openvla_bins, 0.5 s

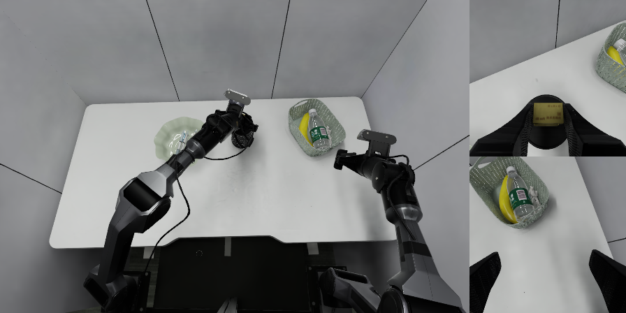R 354 11 739, 14 -15 98, 98 19 -11, 100. L 27 -134 877, 32 -27 91, 90 39 -21, 32. Camera 899, -2 -43 -90

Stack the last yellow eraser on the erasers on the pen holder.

128 128 128 128 128 128 255 128 128 128 128 128 128 70
